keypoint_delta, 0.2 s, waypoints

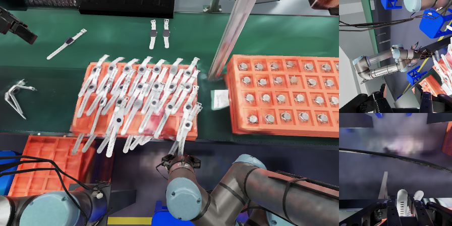R 36 689 110, 3 89 46, -100 0 7, 28. L -291 244 270, 79 33 -51, -6 87 48, 59. Camera 710, -1 92 39, 100 1 0

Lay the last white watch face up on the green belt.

R500500500472500502528500498 L500500500500496498500504502
